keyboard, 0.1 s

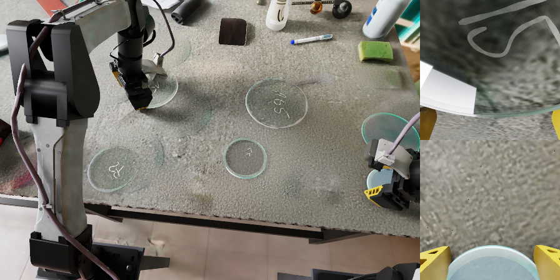R 351 543 169, -39 90 20, 46 0 89, 67. L -249 542 427, -29 94 -18, 54 0 -84, 94. Camera 556, -4 89 45, 100 4 0

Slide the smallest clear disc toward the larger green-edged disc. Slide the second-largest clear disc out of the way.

R> d4 s1 q1 x1
